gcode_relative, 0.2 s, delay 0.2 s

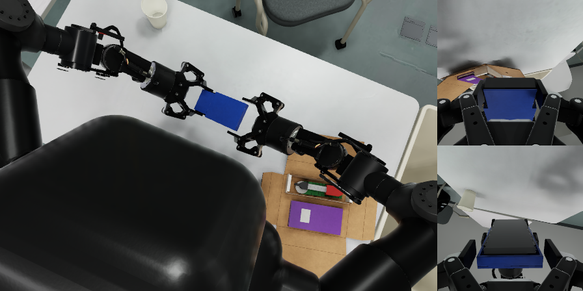R 302 0 202, 9 87 -49, -98 -2 -21, 86. L 311 94 159, 15 -78 -61, 98 2 22, 65. Camera 89 -55 1047, 15 7 -99, 44 -90 0

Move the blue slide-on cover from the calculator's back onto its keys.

T1 G91 G1 X-3.1 Y-20.5 Z13.8 A0.0 B0.0 C0.0 S87.3
T2 G91 G1 X-1.3 Y-2.9 Z0.5 A0.2 B0.2 C-0.3 S49.5
